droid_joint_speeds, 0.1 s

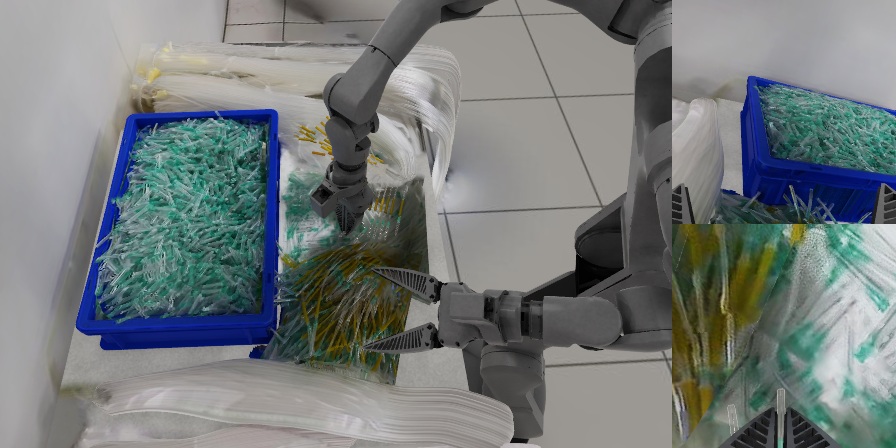R joints 24 -11 -121 -75 108 -62 -5, 473 -33 28, 0 0 -100, 85 -52 0, 4. L joints 141 -17 -9 -168 -16 31 -11, 360 257 244, 94 0 -35, 11 -94 31, 119. Camera 328 649 1068, 14 -55 -83, -97 -25 0

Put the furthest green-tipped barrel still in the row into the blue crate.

[0.28, -0.01, 0.10, -0.02, 0.05, -0.24, 0.14, 1.00, 0.00, 0.00, 0.00, 0.00, 0.00, 0.00, 0.00, 0.01]
